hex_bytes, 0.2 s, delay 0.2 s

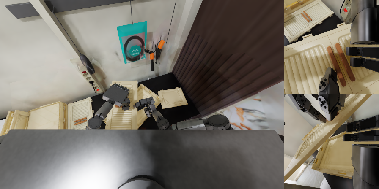R -51 701 261, -97 14 -20, -15 -99 2, 50, tips -107 -44 148, -128 -97 150, -102 -113 151, -52 -80 39, -35 -101 38. L -154 671 279, -21 94 -26, -39 16 91, 30, tips -107 50 146, -122 99 120, -92 110 124, -47 84 40, -28 103 41. Base. Camera 906, 0 88 48, 100 1 0

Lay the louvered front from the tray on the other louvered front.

81080E80381180A802EDA7CF76C78C90590D76295097D7088008008008008008007FC7FD7FF8047F77FFDD6800800800800800800800800800800800800800800800800800800
